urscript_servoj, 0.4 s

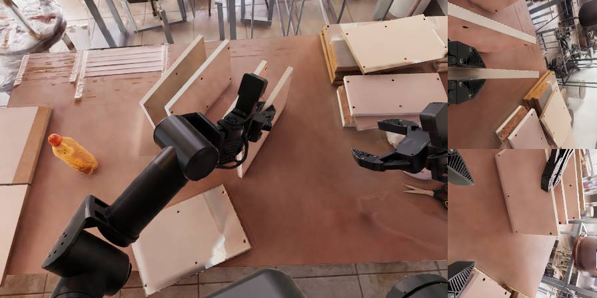R joints 30 -30 -47 -131 -20 49 53, 368 -437 191, 73 32 -60, 40 -92 -1, 103. L joints -59 1 -63 -81 62 50 24, 531 -248 190, 52 -61 -60, -76 -65 0, 15. Camera 137 -37 871, 42 -8 -90, -32 -95 -6
servoj([0.5287, -0.5200, -0.8206, -2.2812, -0.3446, 0.8626, 0.9194]) # right
rq_move(0) # right
servoj([-1.0239, 0.0143, -1.0945, -1.4147, 1.0823, 0.8663, 0.4156]) # left
rq_move(217) # left

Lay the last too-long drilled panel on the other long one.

servoj([-1.0315, 0.0320, -1.0789, -1.4545, 1.1123, 0.8926, 0.4390]) # left
rq_move(255) # left
